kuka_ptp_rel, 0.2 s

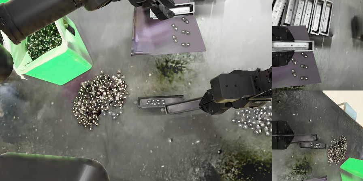R joints 8 -81 18 -132 -25 16 56, 261 -155 78, -14 62 -77, 98 20 -1, 2. L joints 91 170 78 -63 44 45 -49, 533 -48 59, 1 -29 -96, -100 -4 0, 22. Camera 146 -205 884, 18 28 -94, 5 -96 -27

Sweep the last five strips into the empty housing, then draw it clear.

R: PTP_REL {A1 -5.91, A2 6.72, A3 1.73, A4 2.13, A5 2.36, A6 6.32, A7 3.23}
R: GRIP(0.0)
L: GRIP(0.0)
